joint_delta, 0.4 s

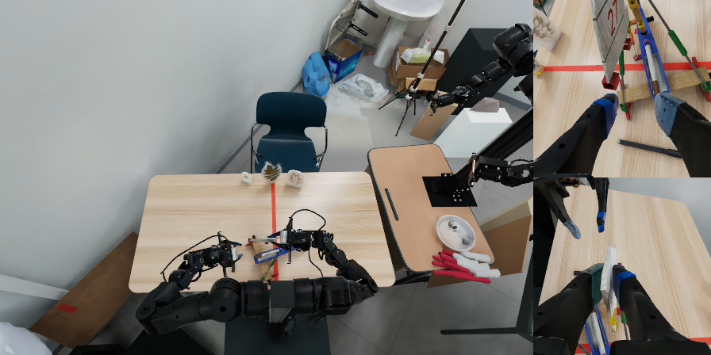R joints 13 41 -25 122 46 45 -34, 221 18 301, 17 92 -35, 97 -10 20, 3. L joints 53 -78 -23 118 -16 -34 -16, 203 129 234, 32 -78 -54, -93 -14 -35, 31. Camera -97 46 1329, 49 -3 -87, -4 -100 1

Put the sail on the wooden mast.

R457568466542356500671497 L571478418533501491521501
